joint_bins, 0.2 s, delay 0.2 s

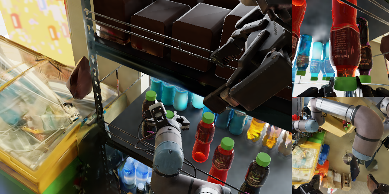R joints 114 -106 52 -72 -84 -12, 255 -17 739, 49 34 -80, -61 79 -4, 88. L joints 34 -47 87 -198 -76 -3, 642 -311 237, 70 -63 -34, 67 74 3, 41. Camera 65 233 965, 61 -47 -63, -61 -79 0

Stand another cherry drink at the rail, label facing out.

128 128 128 128 128 128 255 128 128 129 128 128 128 80
